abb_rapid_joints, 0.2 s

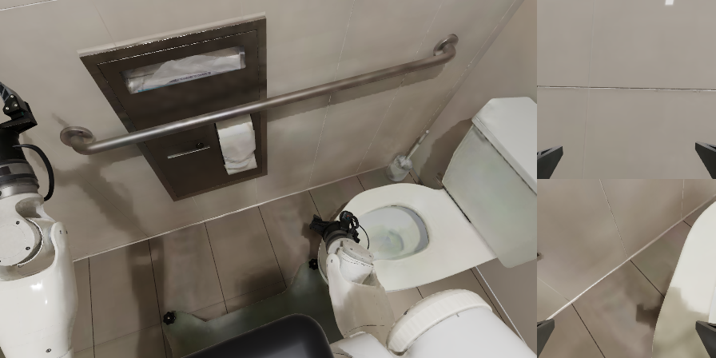R joints -116 -95 103 -100 29 27 -19, 345 -329 -250, 60 -26 -75, -58 -79 -20, 84. L joints 78 -64 -88 -98 -26 -3 11, 646 334 277, 93 11 35, 9 -99 6, 84. Camera 85 -29 691, 45 -16 -88, -33 -94 0
T_ROB_R: MoveAbsJ [-116.1,-95.2,103.4,-99.8,28.7,27.1,-18.9], vmax, fine, tool0;
T_ROB_R: g_MoveTo 84.2;
T_ROB_L: MoveAbsJ [77.7,-64.4,-88.2,-98.0,-25.5,-2.8,11.5], vmax, fine, tool0;
T_ROB_L: g_MoveTo 84.2;

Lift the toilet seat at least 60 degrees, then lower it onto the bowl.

T_ROB_R: MoveAbsJ [-110.8,-96.7,106.3,-94.3,30.1,32.2,-25.0], vmax, fine, tool0;
